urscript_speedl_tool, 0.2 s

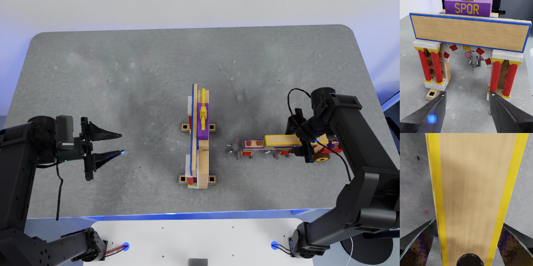R 285 763 303, -26 97 0, 3 1 -100, 54. L -216 618 244, 92 32 24, 26 0 -97, 43. Camera 847, 0 91 41, 100 0 0

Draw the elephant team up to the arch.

speedl(in_tool([0.002, 0.001, 0.027, 0.00, 0.00, 0.00]), a=5) # right
rq_move(99) # right
speedl(in_tool([0.000, 0.000, 0.000, 0.00, 0.00, 0.00]), a=5) # left
rq_move(129) # left
